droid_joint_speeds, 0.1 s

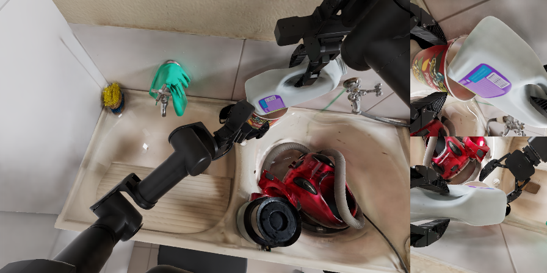R joints -105 -32 93 -67 -4 20 89, 619 -208 305, 14 1 -99, 95 27 14, 55. L joints -31 8 -42 -100 31 48 15, 567 -124 136, 74 -54 -41, -59 -81 1, 94. Camera 174 13 757, 41 6 -91, 14 -99 0

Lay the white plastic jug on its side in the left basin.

[-0.24, 0.08, -0.06, 0.22, -0.04, -0.12, 0.29, 0.86, 0.00, 0.00, -0.01, 0.01, 0.03, -0.01, 0.02, 0.18]
